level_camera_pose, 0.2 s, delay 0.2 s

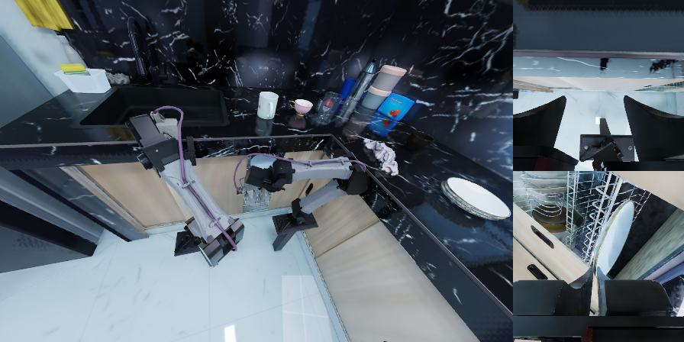R 113 512 488, -13 59 80, -40 -77 50, 6. L -253 404 407, -20 56 80, 97 -1 24, 87. Camera 335, 8 72 69, 99 -11 0
R528628372487559580460423550006 L437601352480556580597499524087

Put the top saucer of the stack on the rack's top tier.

R529626373487556582460421547000 L437601352480556580597500524087
